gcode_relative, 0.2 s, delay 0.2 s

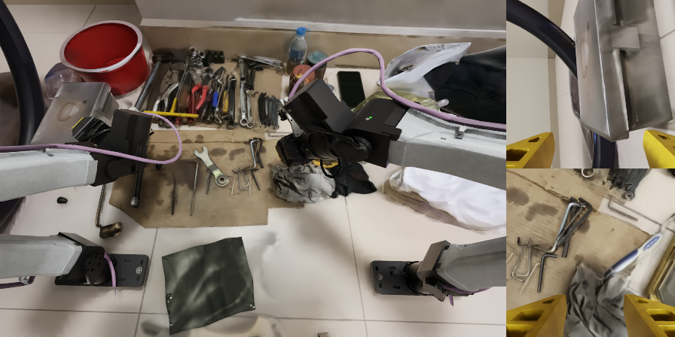R 267 -76 149, 47 27 -84, 50 -87 -1, 38. L 299 409 134, 54 79 -29, -5 -32 -95, 60. Camera -32 2 617, 46 2 -89, 3 -100 -1

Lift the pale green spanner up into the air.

T1 G91 G1 X0.2 Y23.5 Z-10.5 A0.3 B-0.3 C1.0 S36.5
T2 G91 G1 X0.3 Y1.3 Z-6.8 A2.0 B-0.2 C-0.3 S60.4
